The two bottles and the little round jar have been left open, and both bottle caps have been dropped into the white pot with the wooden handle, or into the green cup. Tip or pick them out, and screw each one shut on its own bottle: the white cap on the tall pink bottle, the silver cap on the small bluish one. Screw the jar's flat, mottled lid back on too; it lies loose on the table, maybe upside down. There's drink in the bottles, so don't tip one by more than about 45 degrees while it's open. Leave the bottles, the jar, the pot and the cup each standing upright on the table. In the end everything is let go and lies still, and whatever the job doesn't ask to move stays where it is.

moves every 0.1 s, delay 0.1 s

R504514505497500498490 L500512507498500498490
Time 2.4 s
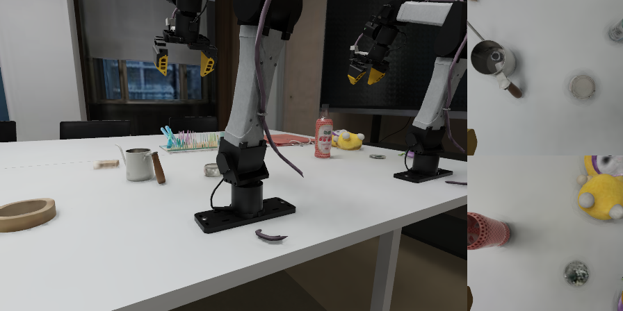C511 R624480503478588543589500545094 L467480423481588543590498543094

R508527511495500496490 L501524514495500496490
R510535515494500494495 L501532520493500494495
R514538515493500493500 L503537521492499493500
R516538513493500493500 L504538519492498493500
R517538513494499493500 L506538518492497494500
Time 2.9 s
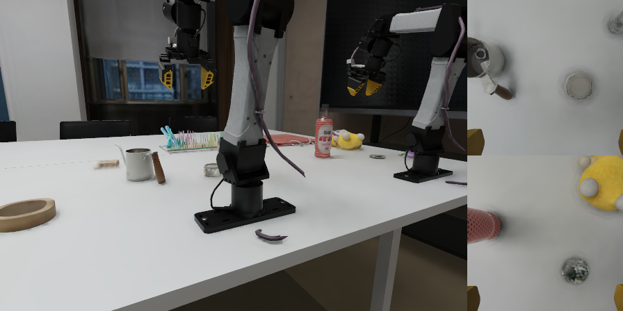C511 R626494507484593533589499546085 L468491430488593536591496541084

R514527510496499495500 L504528513494497495500
R514528506495499495500 L505528512494497496500
R516531505495499495500 L507531512494497496500
R518539505493499495500 L510538514492498495500
R515530504494499496500 L508531509493497496500
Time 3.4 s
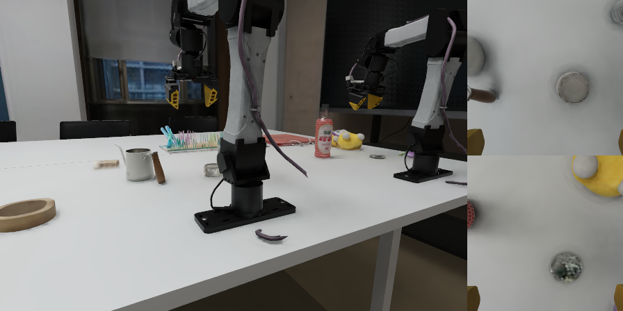C511 R632508509489596524589498547085 L470504435494596527590494542084

R514530501494499496500 L509531508493497497500
R515531500495498496500 L510532507493497498500
R518538498493498495500 L513539508491498497500
R515530498494499496500 L510532505492498497500
R515529496494498496500 L511531503492497498500
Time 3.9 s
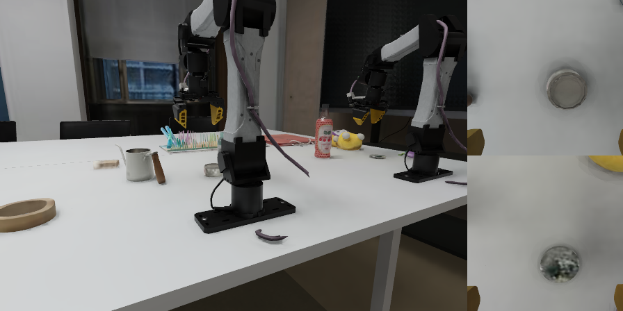C511 R636521508493599515588499548085 L474516438497598518590494543084

R516530494494498496500 L512532503493497499500
R517534492493498496500 L514535502492498498500
R515530493493499497500 L512532500492498498500
R512523494495499498500 L510526499493497499500
R510518494496499498500 L509522499494498500500
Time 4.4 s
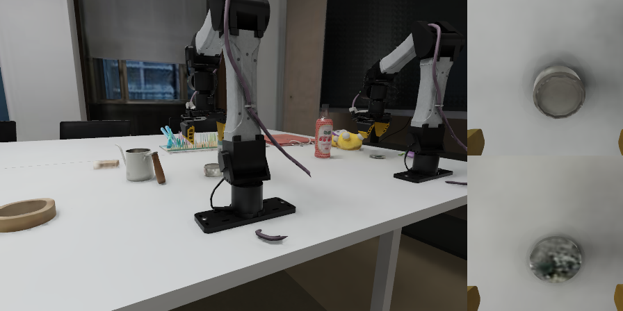C511 R641533504497600505587500549085 L479528439500600509590496544084

R509516494497499498500 L508520499495498500500
R509514496497499498500 L506518498496498500500
R508512497 L505515498496498500500
R507510498498499499500 L505513499496498501500
R507509498 L505513500497499501500
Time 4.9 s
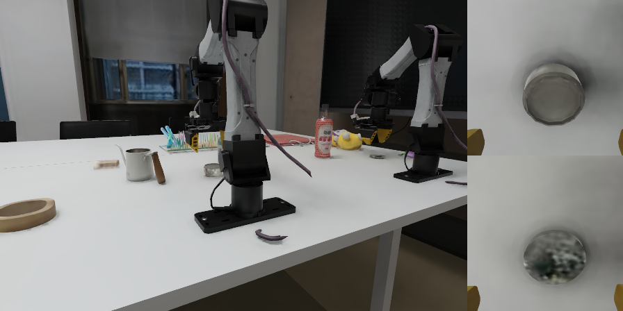C511 R643539501499600500586501550085 L482534438501600504589498545084

R507509498498500499500 L505513499497499500500
R506509498 L504513498497499500500
R505507499 L504511499497499500500
R505505500 L503508499
R504503501 L502506499
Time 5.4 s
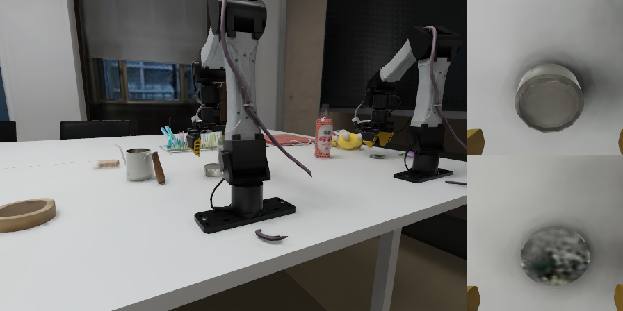C511 R644542500499600498586502551085 L483537438501600501589499545084

R504502502 L501505499
R504502502 L501505499
R503502502 L501505500
R503502502 L501505500
R503502502 L501505500
R503502502 L501505500
R503502502 L501505500
R503501501 L501504499
R502501500 L501502499
